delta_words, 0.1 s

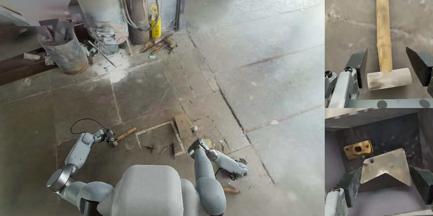R 533 1431 147, 13 99 11, 65 0 -76, 65. L -408 1376 404, 46 83 31, 55 0 -83, 52. Camera 1462, -1 90 44, 100 1 0

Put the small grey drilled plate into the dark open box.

R left 2 down 9 near 1 ccw 1 close 14 L right 0 tipaway 0 open 1
